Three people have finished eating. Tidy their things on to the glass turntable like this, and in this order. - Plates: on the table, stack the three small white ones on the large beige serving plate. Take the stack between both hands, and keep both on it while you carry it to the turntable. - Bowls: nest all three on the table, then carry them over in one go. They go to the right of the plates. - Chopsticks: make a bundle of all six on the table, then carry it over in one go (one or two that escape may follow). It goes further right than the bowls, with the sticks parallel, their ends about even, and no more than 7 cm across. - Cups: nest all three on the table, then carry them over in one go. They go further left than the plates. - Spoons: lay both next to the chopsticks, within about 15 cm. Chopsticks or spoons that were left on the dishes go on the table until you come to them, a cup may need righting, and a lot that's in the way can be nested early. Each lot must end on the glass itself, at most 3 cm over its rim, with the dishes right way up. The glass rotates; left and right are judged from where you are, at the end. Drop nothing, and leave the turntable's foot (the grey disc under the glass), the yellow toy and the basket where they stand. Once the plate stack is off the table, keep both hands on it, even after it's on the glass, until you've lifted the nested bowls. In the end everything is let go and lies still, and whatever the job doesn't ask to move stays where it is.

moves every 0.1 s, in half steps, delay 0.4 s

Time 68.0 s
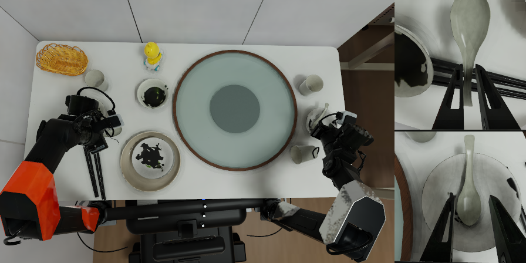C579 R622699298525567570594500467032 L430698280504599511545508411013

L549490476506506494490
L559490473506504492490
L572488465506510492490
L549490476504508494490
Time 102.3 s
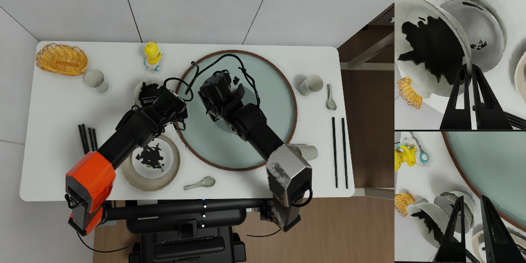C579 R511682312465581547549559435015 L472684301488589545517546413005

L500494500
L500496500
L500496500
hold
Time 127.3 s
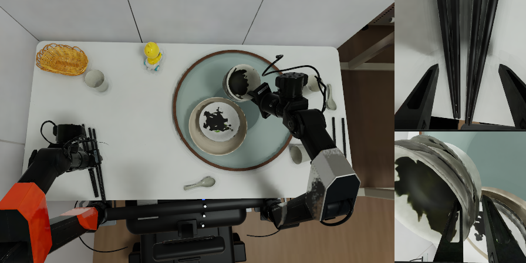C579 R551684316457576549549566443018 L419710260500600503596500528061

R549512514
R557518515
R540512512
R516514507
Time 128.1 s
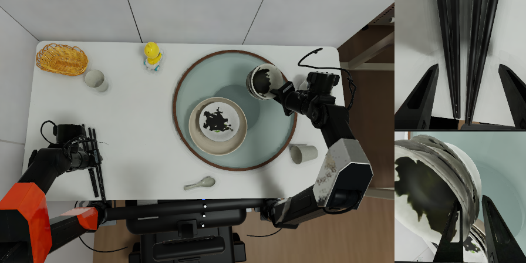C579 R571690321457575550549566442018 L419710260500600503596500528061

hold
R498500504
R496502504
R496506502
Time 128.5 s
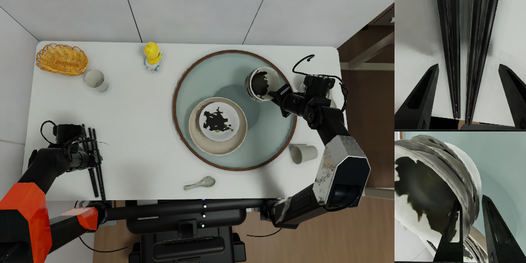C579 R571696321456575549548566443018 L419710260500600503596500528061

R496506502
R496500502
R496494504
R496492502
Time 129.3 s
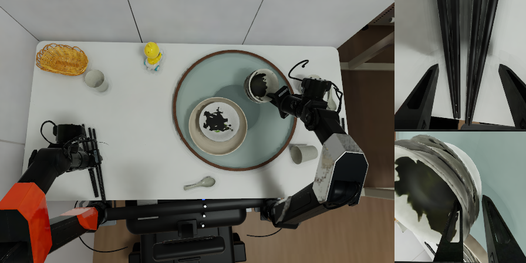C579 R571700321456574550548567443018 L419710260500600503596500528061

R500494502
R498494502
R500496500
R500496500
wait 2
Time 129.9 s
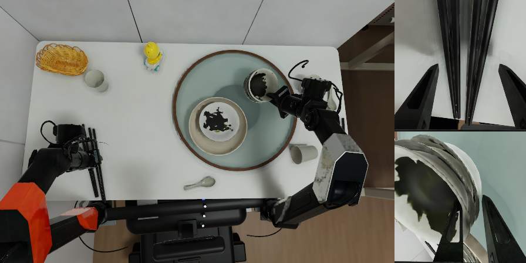C579 R571699321455574550548567444018 L419710260500600503596500528061

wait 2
L500506500
L500512500500498502500
L500514498
L500514498
L500514500
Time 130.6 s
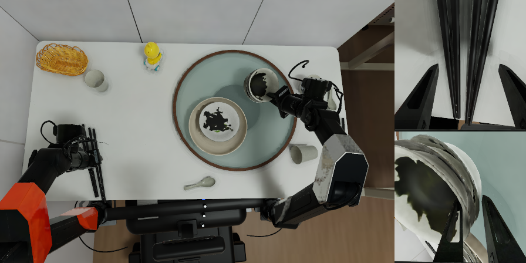C579 R571699321455574551548568444018 L419710260500600503596500528061

L500514498
L500516498
L500516498
L500512498
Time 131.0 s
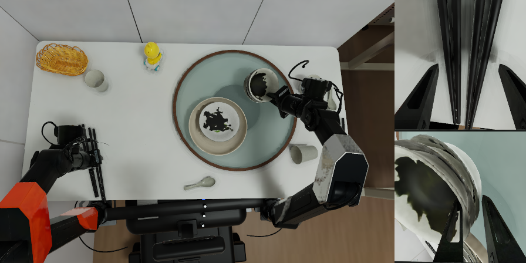C579 R571699321455574551548568444018 L418712260499600504596500528061

L500500500
hold
hold
hold
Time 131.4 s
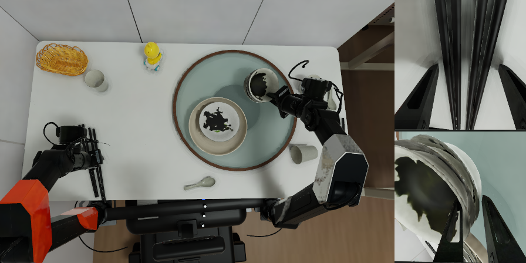C579 R571699321455574551548568444018 L418714260499600504596500528061

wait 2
L500500500500500500460
L500500500502500500460
L500500500502500500460
L500500498500500500471
L498500496500500500477
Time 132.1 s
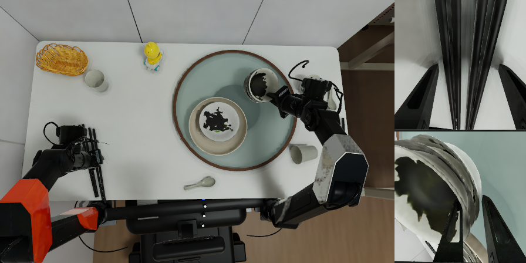C579 R571699321455574551548568444018 L418714260499600504596500528055

L498500498500500500477
L500500498500500500477
hold
hold
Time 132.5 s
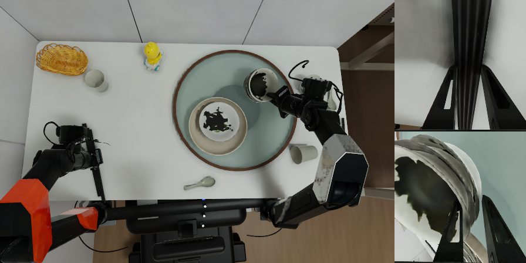C579 R571699321455574551548568444018 L418714260499600504596500528024

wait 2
R500500500500500500525
R500500500500500500525
R502502500498502498519
R502516494492502498500
R500514496494500500500
R502512496
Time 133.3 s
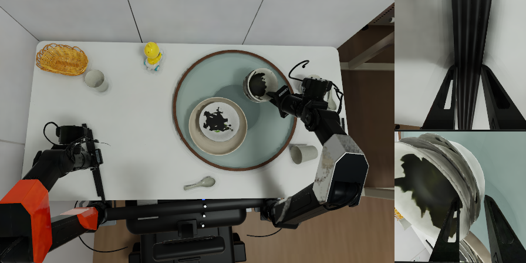C579 R571698321454572552548569446031 L418714260499600505596499528024

R502508498
R513484485 L504474500
R523462471 L508450500
R531450469502502500520 L536454510
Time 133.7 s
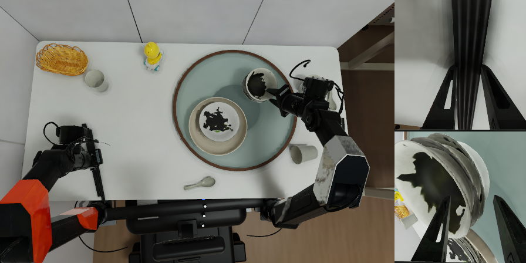C579 R571697322454572552548569446041 L418714260499600505596499528024

R531444473504502500520 L561468521506496500490
R525456475502502500510 L567482517
R537470472502494490500 L569492515504502500490
R550482466503488482500 L573498515502500500490
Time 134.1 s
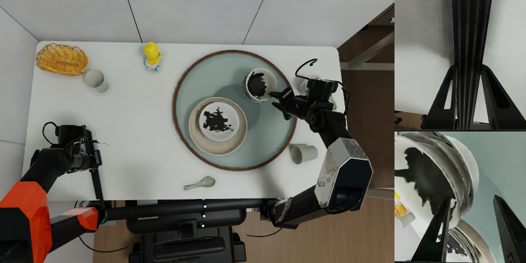C579 R574695318455574550549567444046 L420710259499600501596501530024

R556486466501490482500 L573502515500502498490
R560496465501488482500 L573500517502500498490
R564504463501488482500 L577500515
R562510463499490482500 L575500513500500500490
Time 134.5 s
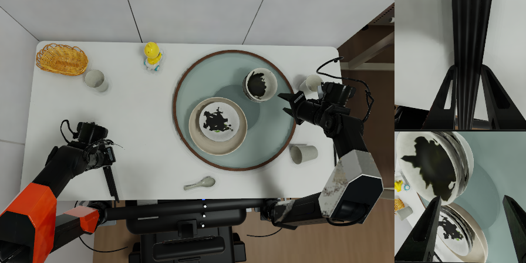C579 R580688312456575549554566447061 L432706261498600504594500533024

R562512463501490480500 L575500513
R562512463501488480500 L577498515500500500490
R560514461499490482500 L577498515502498498490
R560518461499490482500 L577500514
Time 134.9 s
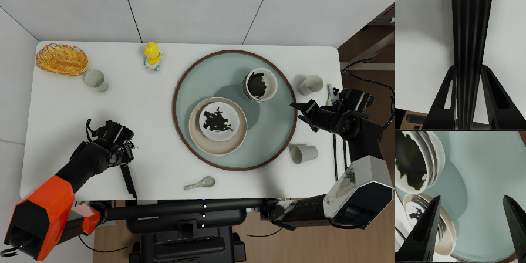C579 R591688304462581545568558454061 L446707263499600504594500535024

R562520459499488482500 L577500514500498500490
R558518459499490482500 L575500513
R558518459499490482500 L560514511
R560520459499488482500 L544528508500500500490
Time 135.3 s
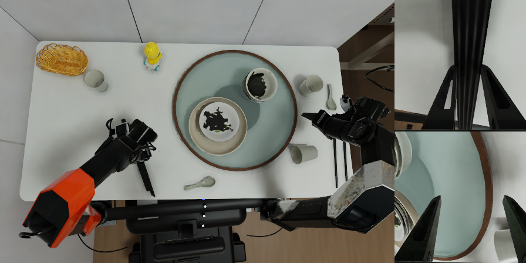C579 R604691298470585543580547463061 L460707265499600504593500538024

R558520459499490482500 L534532508
R558522459499490482500 L522526507
R558522459501488482500 L512520505
R558520463501490482500 L506516502
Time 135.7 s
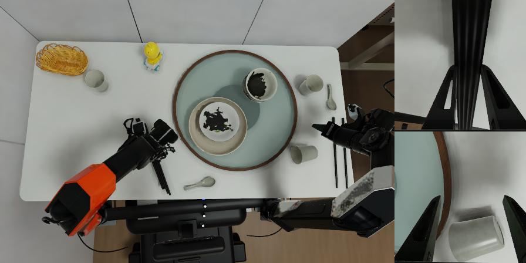C579 R616695290478589540589535472061 L472708267498600504592501539024

R558524461499490482500 L502510500
R554524464501488482500 L504504502
R547522468501492486500 L504500502
R535518476498496490500 L504500502
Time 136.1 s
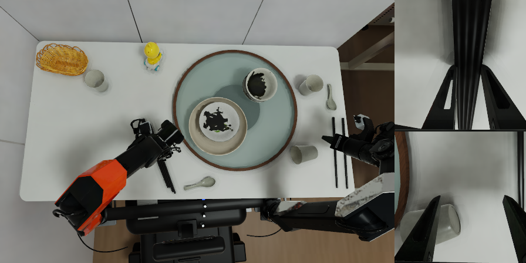C579 R627699282487591538596522481061 L475713268498600504592501539024

R527518483498496490500 L504500502
R521520487500494492500 L504500502
R517520489500496494500 L504500502
R514516493500498496500
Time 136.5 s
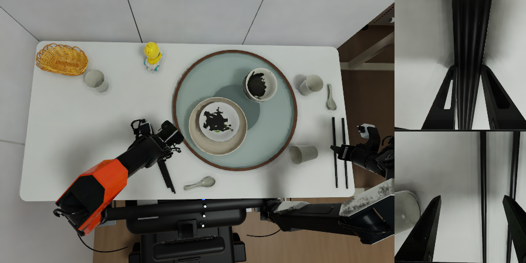C579 R637702275495592538599510489061 L475714268498600504592501539024

R512514495500496496500
R512514495500496496500
R510514492498498496500
R510512492498498496500
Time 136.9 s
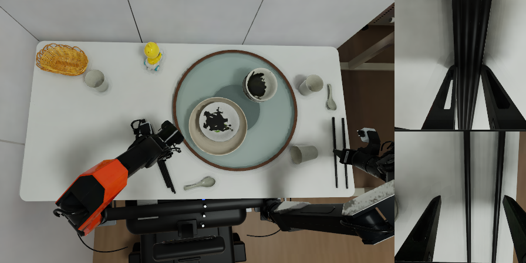C579 R641705273499593538600504493061 L475714268498600504592501539024

R506508494
R504506496
R502504498
hold
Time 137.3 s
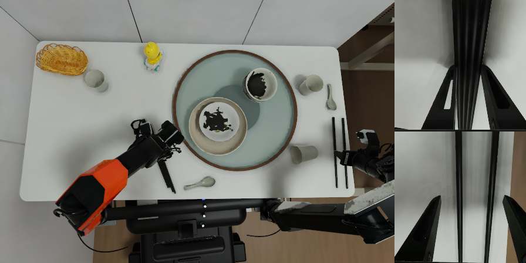C579 R643707272501593538600501496061 L475714268498600504592500539024

hold
hold
L500502500500498500514
L500502500500498500507
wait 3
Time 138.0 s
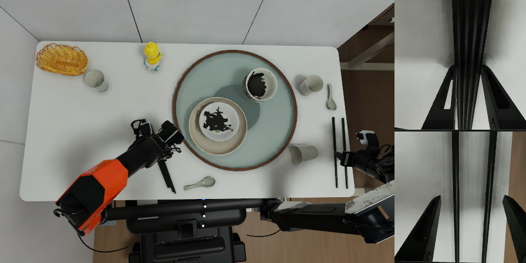C579 R644708272501593537600500496061 L475714268498600504592500539025

hold
L502480492
L505460484
L520466461
L531480443
L531488435
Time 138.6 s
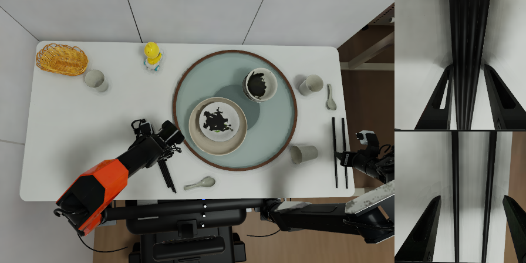C579 R644708272501593537600500496061 L476714268498600504592500540031

L529490435502504498476
L529490433502502498476
L531492433502502498488
L531492433
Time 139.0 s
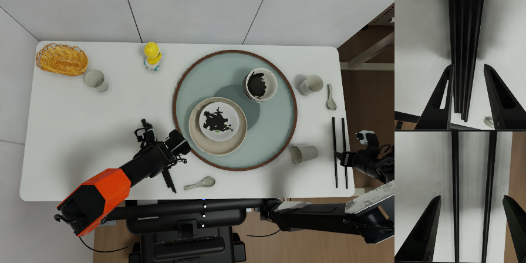C579 R644708272501593537600500496061 L480711260497600503591501541031

L529492431
L529492433
L529494435
L529500439
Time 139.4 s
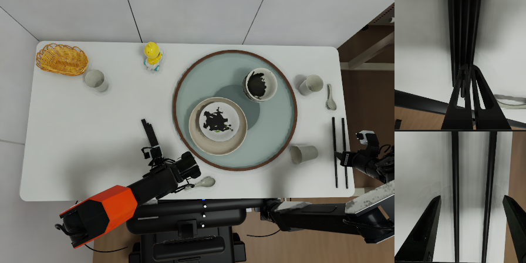C579 R644708272501593537600500496061 L486711247497600503591501541004

L520498463
L509510484
L502522498
L496518508
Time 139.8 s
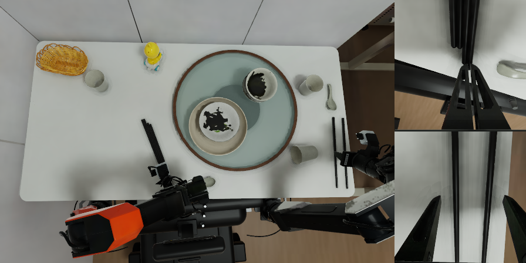C579 R644708272501593537600500496061 L492711234497600504591501541004

L489506516
L487500521
L485500527
L485500525
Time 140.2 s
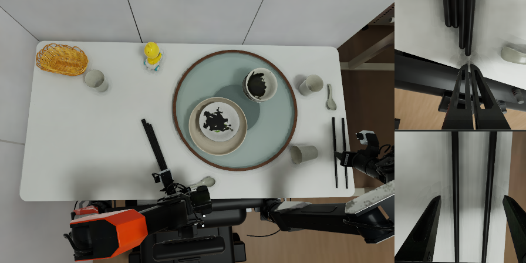C579 R644708272501593537600500496061 L494713230498600504592500539003

L485500521
L487500517
L487500517
L485500519
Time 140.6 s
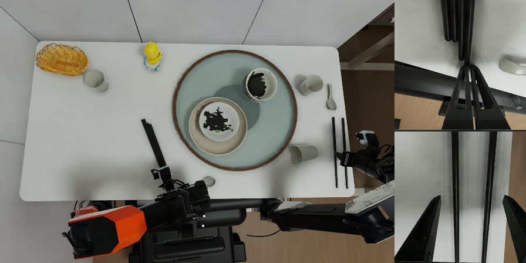C579 R644708272501593537600500496061 L493714233499600504592499539003

L485500519
L487500513
L492500508
L492500504
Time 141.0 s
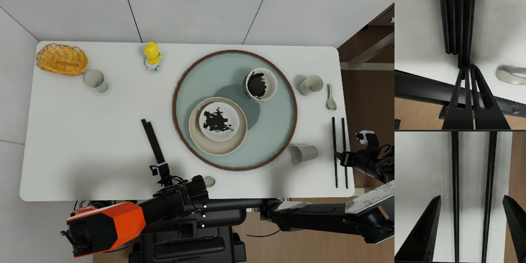C579 R644708272501593537600500496061 L492714236499600504592499539003

L494500504
L494500504
L492500504
L494500504
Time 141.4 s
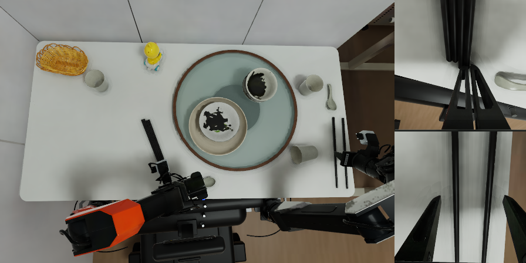C579 R644708272501593537600500496061 L491714238499600504592499540003

L494500504
L494500504
R500506502 L494500504
R502510504 L496500502
R500510504
R500512504
R500514506500498500500
R500512506
R498512506
R498512506
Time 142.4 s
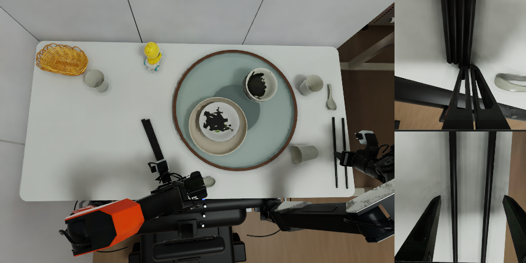C579 R645710272502593537600500496061 L491714238499600504592499540003

R498510504
R498510502
R500510502
R498514500
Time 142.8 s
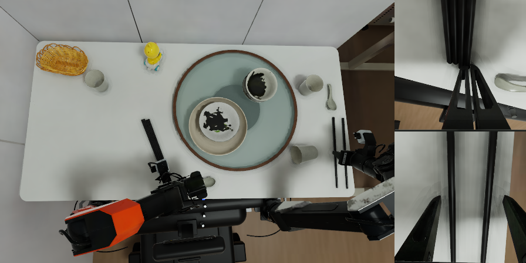C579 R645712273501593538600500497061 L491714238499600504592499540003

R498516500
R500500500500500500500
R500500500
hold
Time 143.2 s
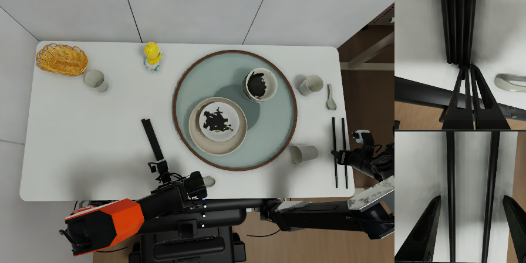C579 R645714274502592538600499497061 L491714238499600504592499540003

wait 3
R500502500500500500460
R500502500500500500460
R500500500500500500460
R500500500500500500472
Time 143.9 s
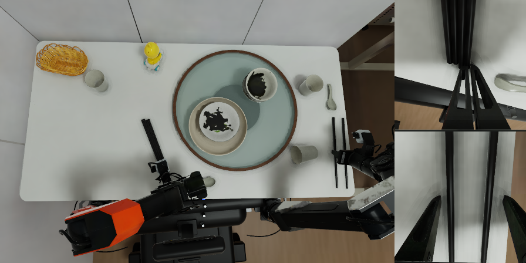C579 R645714274502592539600499497061 L491714238499600504592499540003

R500500500500500500486
R500500500502500500489
R500500500500500500489
R500500500500500500489
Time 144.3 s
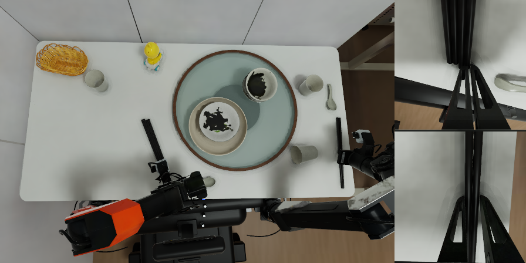C579 R645714274502592539600499497012 L491714238499600504592499540003

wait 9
R498468500 L496472498502502500500
R496438500 L494444496
R472414503502496496490 L474424509512508499500
R446404504504492494490 L453414524522514497500
R430426503504490496490 L443426523522510497500
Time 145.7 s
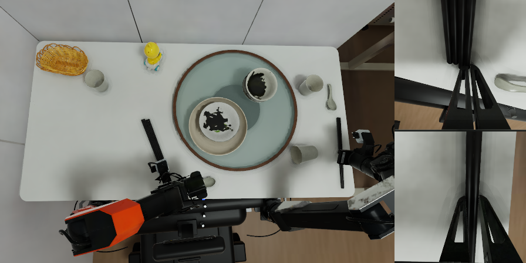C579 R645713274501592538600500497012 L490714238498600505592500540003

R432450501504492496490 L447440522518508495500
R428466499502494496490 L445450520516508497500
R450480498 L465466510510504496500
R450482500502494498490 L465468510510504496500
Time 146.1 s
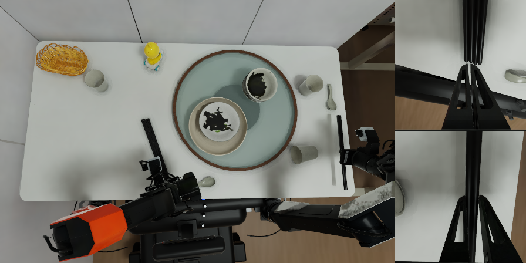C579 R637700273499593538600501500012 L482703241493599515594501534003

R438484499 L453464518512508499500
R422482498500492500490 L443460521514508499500
R448484498502492498490 L463468512512504497500
R448488498502494498490 L463470510512504497500
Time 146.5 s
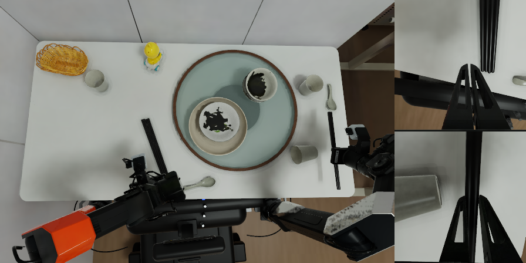C579 R626694274500592539600499503012 L473695246494597525596498529003

R436490497502496498490 L451466516514508499500
R422488498502490498490 L443460521516506497500
R448488500504492498490 L463470512512502495500
R448492500502492498490 L463472512512504497500
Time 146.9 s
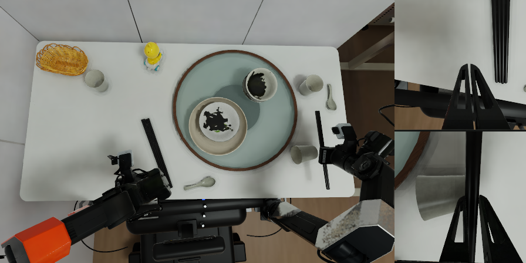C579 R614693274498592538600499506012 L463690250493594534597499524003

R436492499 L453468520514508499500
R422492498504490500490 L441462523518506497500
R448492500504490500490 L461472514514502495500
R450494498502492498490 L461474514514502495500
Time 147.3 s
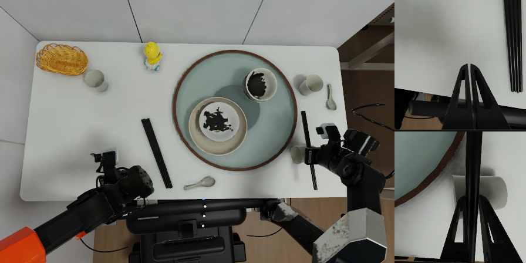C579 R603692273497593537600500509011 L453685253492591541598500520003

R436494499502496498490 L453470520516508497500
R420494498504490500490 L441466523518506497500
R448494500504490500490 L459472512514502495500
R448496498502490500490 L459476514514500495500
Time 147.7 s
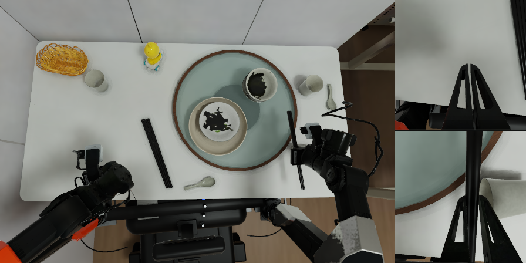C579 R591692273496593537599499511011 L444681257492587549599500515003

R436496499 L451474520516508497500
R420498498502490500490 L437468525522504497500
R446496502504490500490 L455474514516498497500
R448496502504492500490 L461488510514498499500
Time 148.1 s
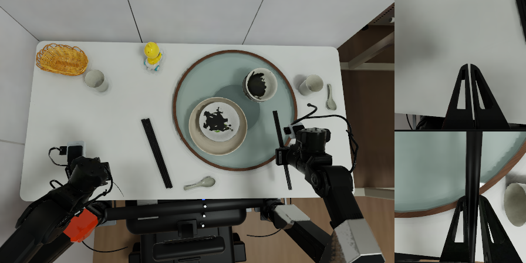C579 R579691273495593537599499514011 L434677261494582557600501509003

R436496501502496500490 L463498514516506499500
R420498502502490500490 L453500516518504499500
R446498502502492500490 L467496511512500501500
R448498500502492502490 L486494503506496498500
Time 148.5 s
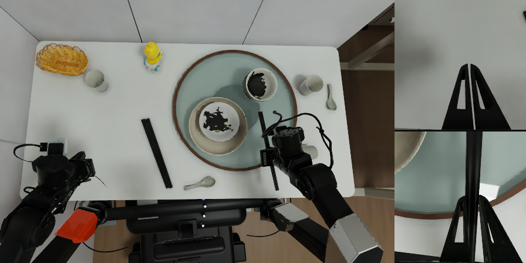C579 R568692272495593537599499517011 L425674265496577564600501505003

R436498501502494502490 L502492500
R420498500502492502490 L504490500
R446500502502494500490 L504490500
R448500500502494500490 L504490500
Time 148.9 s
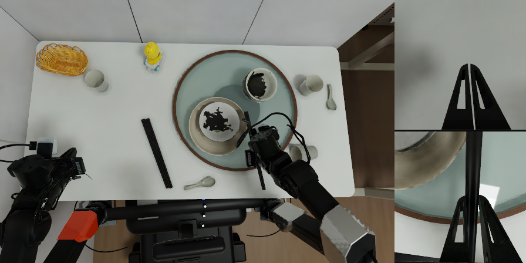C579 R556693272494593537598498520011 L418676268497573569600501503003

R436500499502494502490 L502492500
R420500498502490502490 L502494502
R448500500 L500496502
R448500500
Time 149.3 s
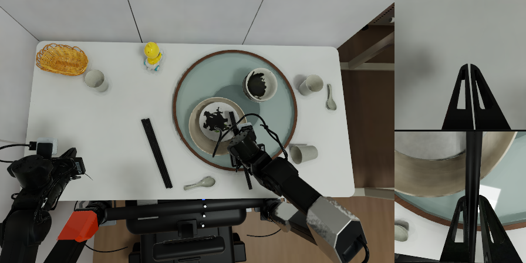C579 R545694272493593537597498523011 L418676268498573569600501503003

R436500501502496502490
R420500498500492502490
R448502500
R448502500502494500490
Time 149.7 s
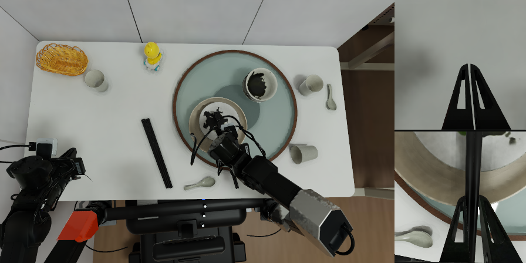C579 R533695272491592537596498526011 L418675268498572569600500503003

R438502499
R422502498502494502490
R448504498
R448504498500494502490
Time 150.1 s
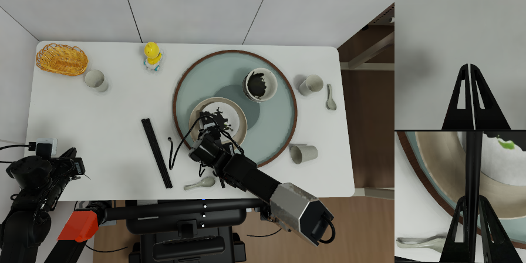C579 R521696272490593536596498529011 L418675268498572569600500502003

R438504499
R422506500502494504490
R450508500
R452510498500496500490
